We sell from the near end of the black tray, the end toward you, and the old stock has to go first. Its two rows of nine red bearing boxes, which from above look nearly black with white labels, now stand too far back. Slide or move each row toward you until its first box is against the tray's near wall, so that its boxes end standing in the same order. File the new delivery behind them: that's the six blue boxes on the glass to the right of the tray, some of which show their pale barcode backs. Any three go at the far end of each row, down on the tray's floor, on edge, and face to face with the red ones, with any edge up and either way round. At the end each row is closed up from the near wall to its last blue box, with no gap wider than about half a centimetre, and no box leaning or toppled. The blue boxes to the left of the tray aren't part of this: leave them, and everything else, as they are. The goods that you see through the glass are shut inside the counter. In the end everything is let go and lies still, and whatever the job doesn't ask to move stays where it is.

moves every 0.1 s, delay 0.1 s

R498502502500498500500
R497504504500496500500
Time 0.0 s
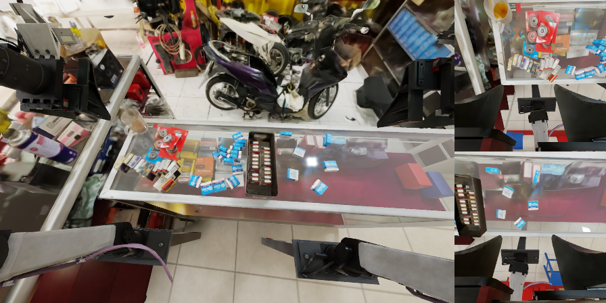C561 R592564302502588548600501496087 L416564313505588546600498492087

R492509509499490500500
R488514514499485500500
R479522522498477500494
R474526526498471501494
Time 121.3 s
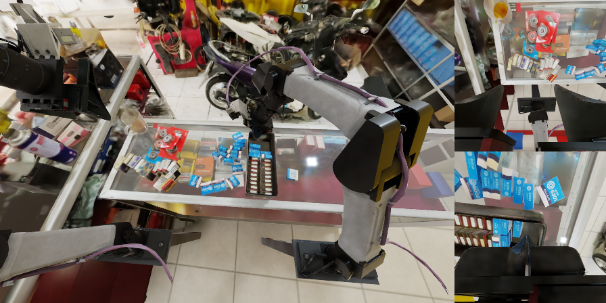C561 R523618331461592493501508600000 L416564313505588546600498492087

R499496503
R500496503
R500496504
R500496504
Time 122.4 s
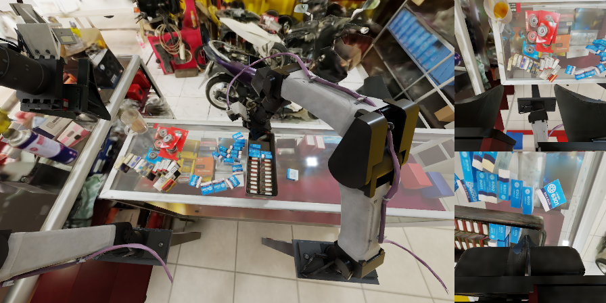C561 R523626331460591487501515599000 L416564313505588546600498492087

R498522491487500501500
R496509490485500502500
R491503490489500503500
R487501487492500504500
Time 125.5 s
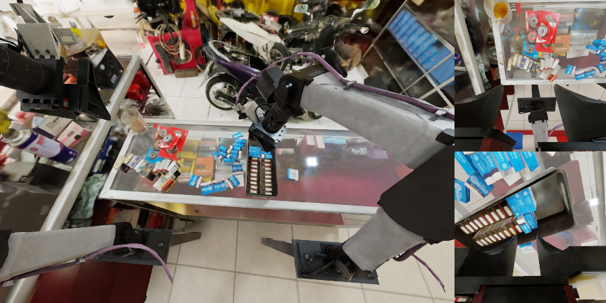C561 R535613314484599506564506576038 L416564313505588546600498492087

R547495479492556486518
R548495480492556488512
R546495479492555490517
R544495478491553491511
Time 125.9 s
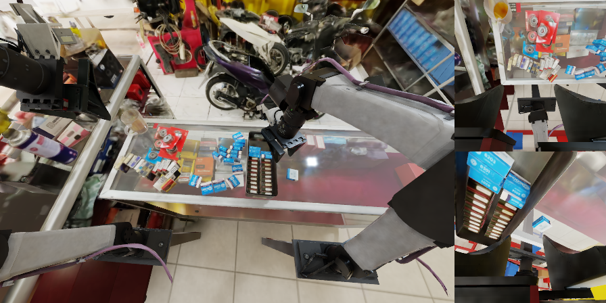C561 R547614305496600494595505532060 L416564313505588546600498492087

R539496479491549493514
R535497481492544495509
R524509491496532497507
R514520500498522498500
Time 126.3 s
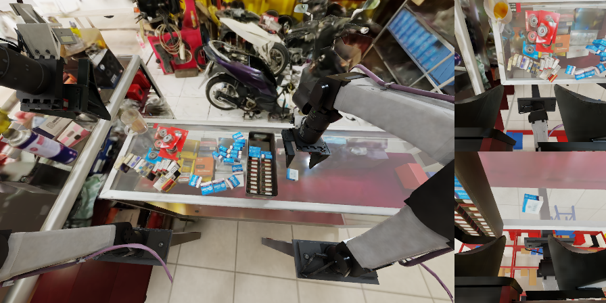C561 R558616298497598483599501486075 L416564313505588546600498492087

R507521505500513498500
R505518505500508498500
R506513503499505497500
R507509501499503497500
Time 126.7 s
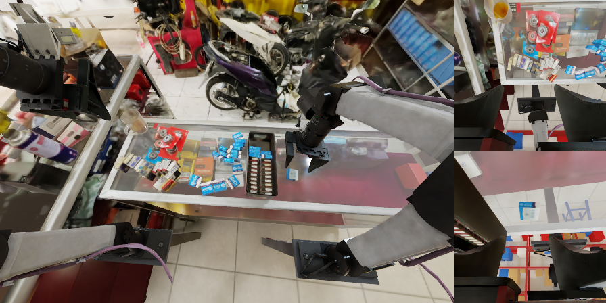C561 R557621299494599484597502478076 L416564313505588546600498492087

R508505501499503497500
R508504501499502497500
R508504501499502497500
R508504502500502497500
R508504502500502497500
R508503501500502497500
R508503501500502497500
R508503501500502497500
R508503501500502497500
R508503501500502497500
R507503501500502497500
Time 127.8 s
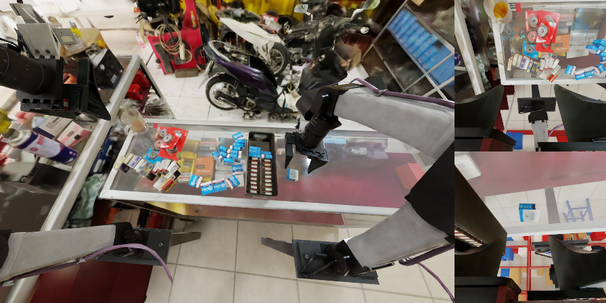C561 R558622299494598483597502477076 L416564313505588546600498492087

R506502501
R504502501
R504502501
R504502501
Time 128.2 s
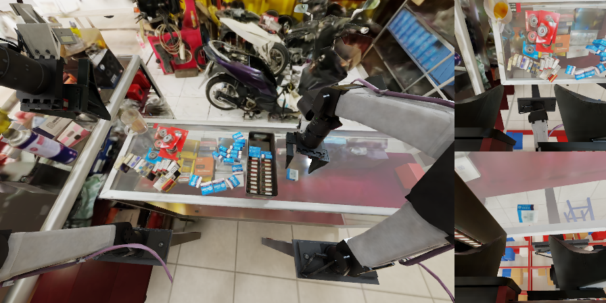C561 R558622299495598483597501475076 L416564313505588546600498492087

R504502501
R504502501
R504502501
R503501500
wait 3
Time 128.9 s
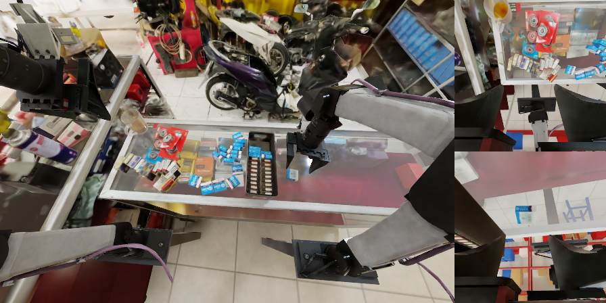C561 R559622299496599483597500475076 L416564313505588546600498492087

hold
R500504500
R500508499
R500519497498499500500
R500528495497499500500
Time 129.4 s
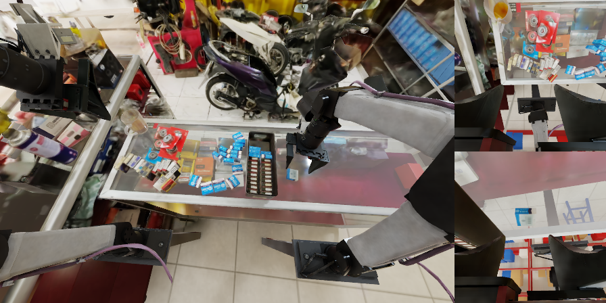C561 R559625299496599484597500475076 L416564313505588546600498492087

R500532494496498500500
R500531494497498500500
R499523496
R499517496
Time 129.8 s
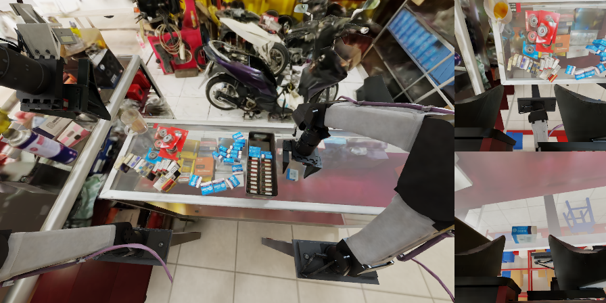C561 R559636298497598482597499475076 L416564313505588546600498492087

R499508498
R499508497
R498505501500499500500
R498502504502499500500
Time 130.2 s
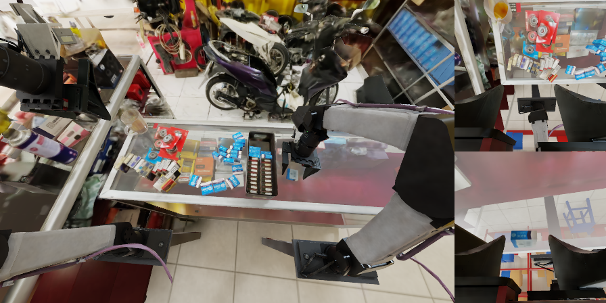C561 R559636298496598482597500476076 L416564313505588546600498492087

R498502504502499500460
R498502504501499500460
R498503503501499500466
R498503502501499500487
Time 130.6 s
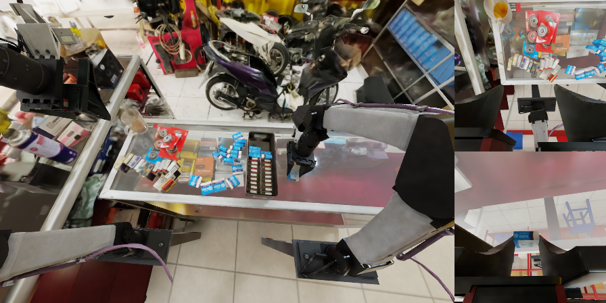C561 R559636299496598482597500476039 L416564313505588546600498492087

R498503502501499500487
R498503502501499500487
R498498502
R498493502503499500490
R498480502507499499490
R498467502511499498490
R499455507520498496490
